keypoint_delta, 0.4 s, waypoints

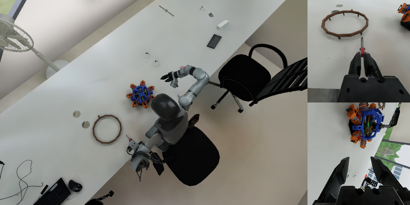R 72 1084 529, -78 63 -4, -63 -78 -2, 51. L -178 1188 81, -60 50 63, 72 -1 70, 7. Camera 1235, -1 95 30, 100 1 0

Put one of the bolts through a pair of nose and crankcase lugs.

R500500500503503500497496500 L487435538565460551566455576
